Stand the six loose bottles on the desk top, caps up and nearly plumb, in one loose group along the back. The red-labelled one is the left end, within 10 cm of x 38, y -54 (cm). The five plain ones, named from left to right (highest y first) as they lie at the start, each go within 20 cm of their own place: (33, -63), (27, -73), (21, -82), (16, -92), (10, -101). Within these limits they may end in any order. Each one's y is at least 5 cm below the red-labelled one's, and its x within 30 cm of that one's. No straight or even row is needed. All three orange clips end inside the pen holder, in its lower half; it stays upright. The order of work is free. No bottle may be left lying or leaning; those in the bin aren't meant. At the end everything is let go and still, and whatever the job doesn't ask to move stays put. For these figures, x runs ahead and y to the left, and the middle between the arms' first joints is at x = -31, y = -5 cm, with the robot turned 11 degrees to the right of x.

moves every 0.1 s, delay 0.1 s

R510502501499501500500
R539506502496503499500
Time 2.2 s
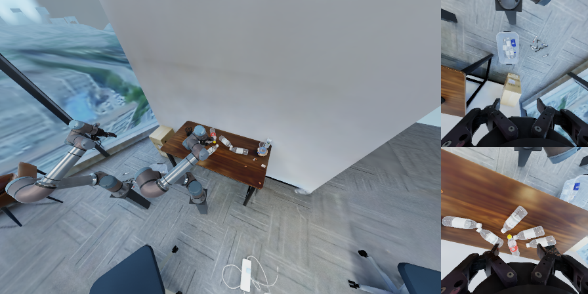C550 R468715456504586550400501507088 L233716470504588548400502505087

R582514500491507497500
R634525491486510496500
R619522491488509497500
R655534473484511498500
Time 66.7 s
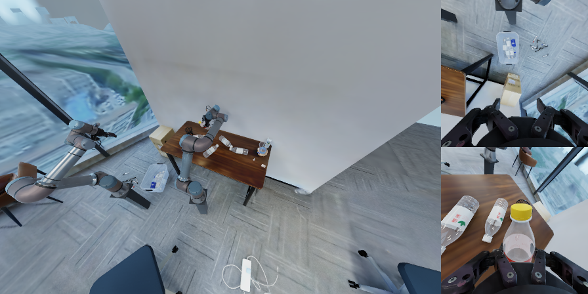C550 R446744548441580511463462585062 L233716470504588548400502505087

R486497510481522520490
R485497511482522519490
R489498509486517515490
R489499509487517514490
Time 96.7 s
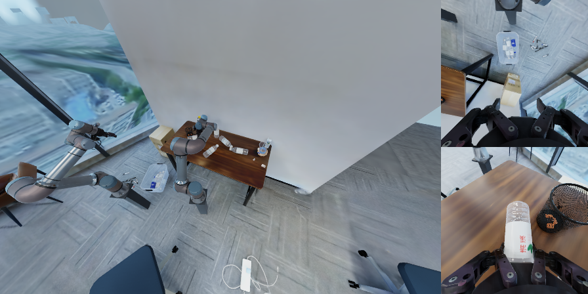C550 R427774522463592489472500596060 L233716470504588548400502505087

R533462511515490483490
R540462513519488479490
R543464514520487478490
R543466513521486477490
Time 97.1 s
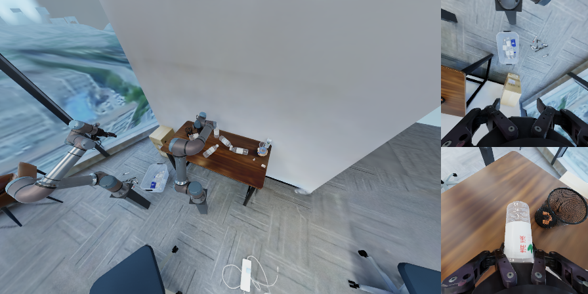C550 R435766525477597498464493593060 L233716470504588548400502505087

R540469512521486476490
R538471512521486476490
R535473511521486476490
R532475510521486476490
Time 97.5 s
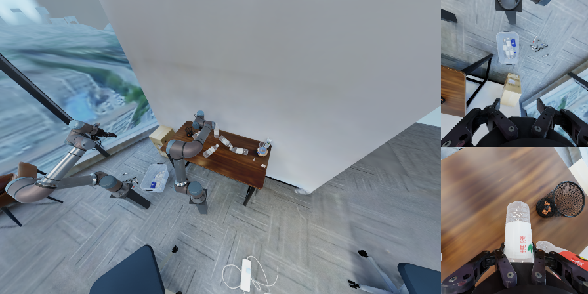C550 R445759528495599514451485586060 L233716470504588548400502505087

R528478509521486476490
R525479508522486475490
R522482507522487475490
R519483506522487475490
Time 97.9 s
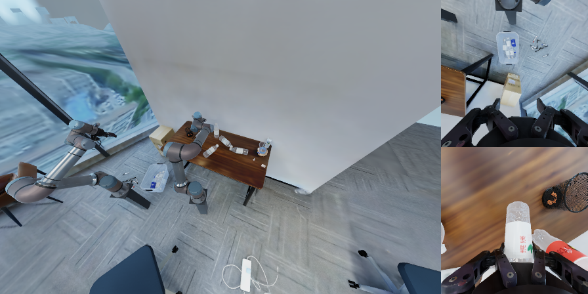C550 R452754530514593534437482575060 L233716470504588548400502505087

R516486505521487476490
R513487504521486476490
R513490504521486476490
R514492504521486476490
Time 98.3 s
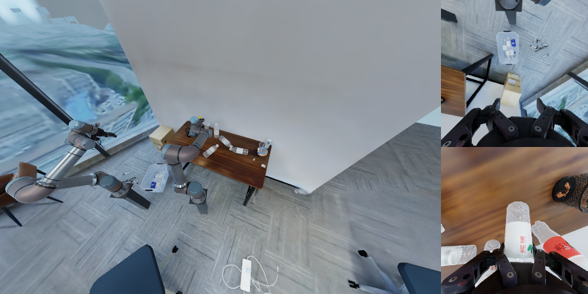C550 R456752532525583550427483566060 L233716470504588548400502505087

R516494504521487476490
R516495504520487477490
R514496503516490481490
R514498503515491483490
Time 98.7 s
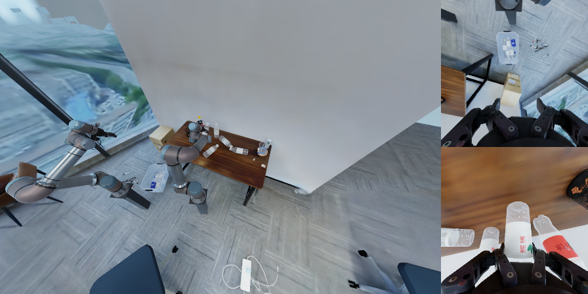C550 R460750533534565568416488553060 L233716470504588548400502505087

R513498503513491484490
R512498503513492485490
R509498503510493488490
R509499503510494489490
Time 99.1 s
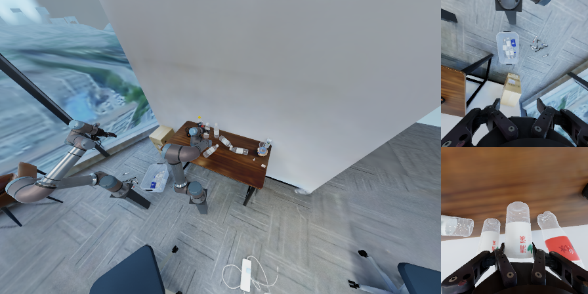C550 R462750534536554576412493547060 L233716470504588548400502505087

R508499503509494489490
R508499503509494489490
R508499502509494490490
R507499502508495491490
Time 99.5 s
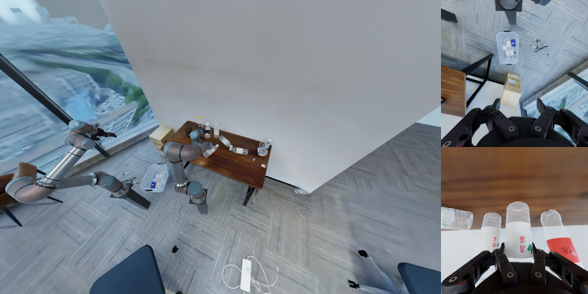C550 R464749535536545581409497542060 L233716470504588548400502505087

R505501501505496494490
R504503501503498496490
R502504500502499498490
R501505500
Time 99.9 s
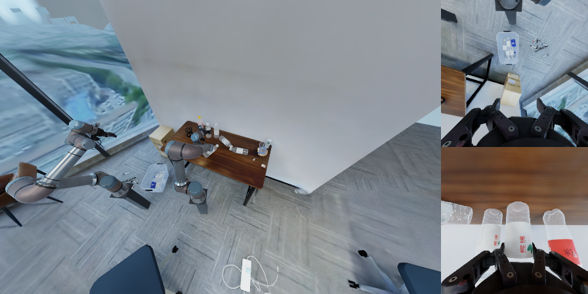C550 R465750535536540584408500540060 L233716470504588548400502505087

R501505500
R500505500
R500504500
R500504500
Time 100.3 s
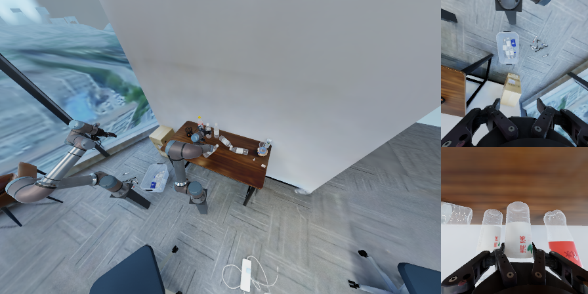C550 R466751535536539585408500539060 L233716470504588548400502505087

R500504500
R500504501
R500505501
R500505501
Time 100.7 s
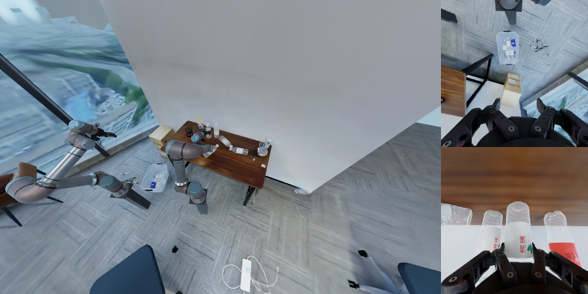C550 R466752535536539585408500539060 L233716470504588548400502505087

R500505500
R500504500
R500503500
R500502500
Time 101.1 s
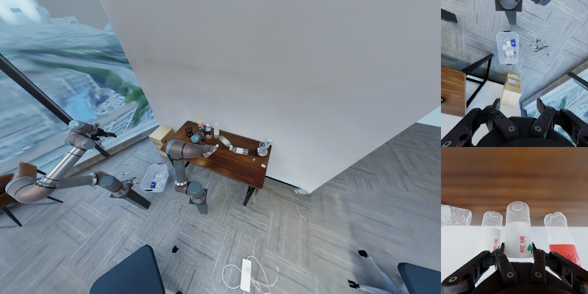C550 R466752535536539585408499539060 L233716470504588548400502505087

hold
hold
hold
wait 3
R500502500499500500523
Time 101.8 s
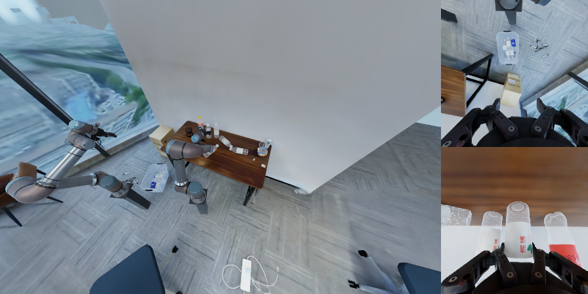C550 R466752535536539585408500539060 L233716470504588548400502505087

R500502500499500500523
R500502500499500500523
R500502500499500500523
R500500500500500500518
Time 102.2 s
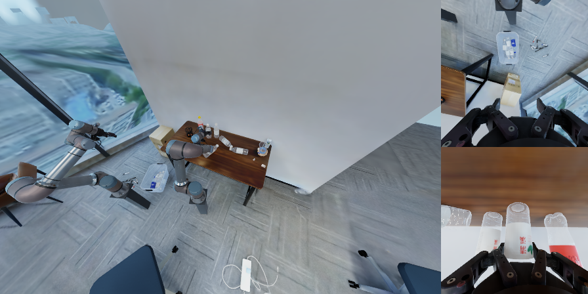C550 R466753535536539585408500539081 L233716470504588548400502505087

hold
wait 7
R496493491
R492486482
R486475468
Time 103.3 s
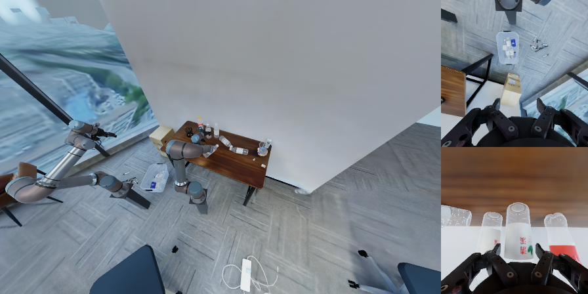C550 R465752533536539585408500539083 L233716470504588548400502505087

R481467458
R487458455500500500505
R494452456500500500505
R510448461500500500505
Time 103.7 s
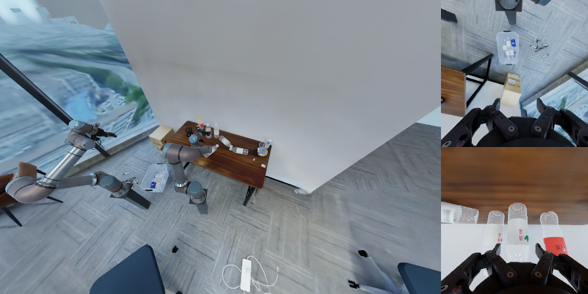C550 R462742523536539585408500539085 L233716470504588548400502505087

R523445466500499500505
R522458476
R517471484
R510484491
